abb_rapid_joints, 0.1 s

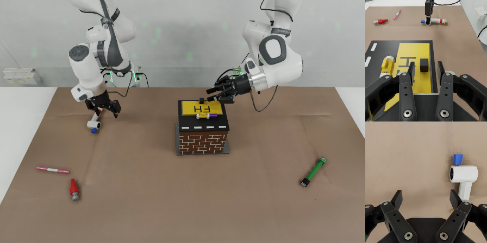R joints 23 -15 -22 -149 -6 136 17, 427 -384 84, 3 2 -100, -16 -99 -2, 84. L joints -39 -12 16 -139 -77 122 120, 439 76 236, 1 -90 -43, -100 -1 -1, 40. Camera 1058 -40 876, -60 1 -80, 0 100 1
T_ROB_R: MoveAbsJ [23.3,-15.1,-22.2,-148.9,-6.3,136.3,17.2], vmax, fine, tool0;
T_ROB_R: g_MoveTo 84.2;
T_ROB_L: MoveAbsJ [-38.8,-12.3,16.4,-138.7,-76.6,122.1,120.4], vmax, fine, tool0;
T_ROB_L: g_MoveTo 39.8;

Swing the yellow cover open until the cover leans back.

T_ROB_R: g_MoveTo 84.3;
T_ROB_L: MoveAbsJ [-39.0,-12.5,15.9,-139.4,-77.8,124.1,121.7], vmax, fine, tool0;
T_ROB_L: g_MoveTo 40.0;
